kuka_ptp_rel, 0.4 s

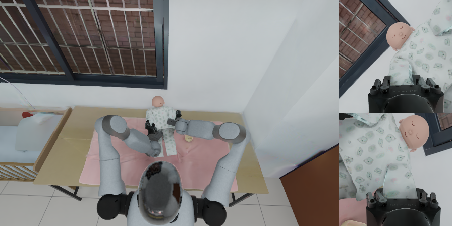R joints -123 -74 72 98 87 -30 21, 676 -48 311, 80 14 -59, 60 -26 76, 71. L joints 125 78 -60 -115 -122 -8 -75, 612 145 304, 94 20 -29, -6 -72 -70, 49. Camera -128 -20 1312, 64 2 -77, 5 -100 2

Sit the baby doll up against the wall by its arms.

R: PTP_REL {A1 -1.70, A2 -2.07, A3 -1.43, A4 -3.91, A5 3.35, A6 1.91, A7 5.34}
R: GRIP(30.1)
L: PTP_REL {A1 3.90, A2 -2.91, A3 2.25, A4 6.01, A5 12.28, A6 -0.66, A7 3.11}
L: GRIP(6.9)
